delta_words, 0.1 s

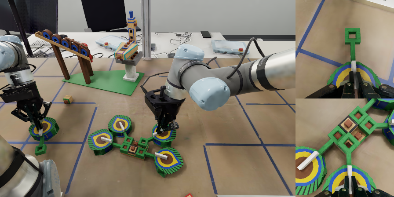R 42 507 387, -23 97 -10, -46 -2 89, 6. L -418 501 405, 14 91 -39, -94 0 -33, 6. Camera 587, 0 67 75, 100 1 0

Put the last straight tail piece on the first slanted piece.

R down 2 away 1 tipaway 0 close 6 L right 0 close 6
